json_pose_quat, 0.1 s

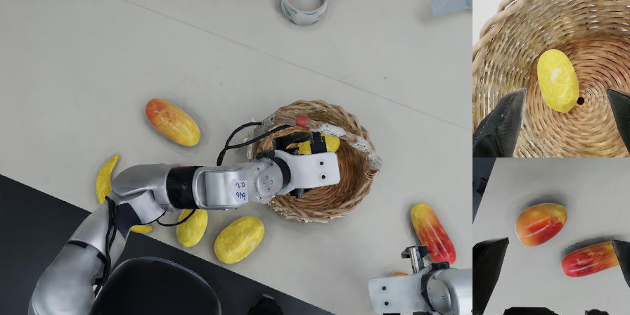R 215 -302 101, 6 5 -100, 88 48 7, 81. L 348 -92 92, 59 -41 -70, -79 -48 -38, 62. Camera 113 -51 921, 22 9 -97, 37 -93 0
{"right": {"position": [0.215, -0.302, 0.101], "rotation": [0.014, 0.511, 0.859, 0.035], "gripper": 0.081}, "left": {"position": [0.348, -0.092, 0.092], "rotation": [0.009, 0.767, -0.510, 0.390], "gripper": 0.062}}

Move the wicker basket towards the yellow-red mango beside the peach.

{"right": {"gripper": 0.082}, "left": {"position": [0.318, -0.100, 0.132], "rotation": [-0.013, 0.667, -0.591, 0.454]}}
